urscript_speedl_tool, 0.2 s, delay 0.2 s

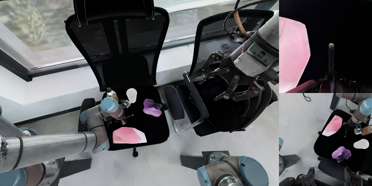R 225 307 176, -17 98 -2, -58 -8 81, 61. L -109 808 220, 13 99 5, -38 0 93, 9. Camera 950, 0 88 47, 100 0 0

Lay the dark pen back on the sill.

speedl(in_tool([0.000, 0.000, 0.000, 0.00, 0.00, 0.00]), a=5) # right
rq_move(77) # right
speedl(in_tool([0.034, 0.067, -0.131, -0.06, 0.00, -0.41]), a=5) # left
rq_move(254) # left
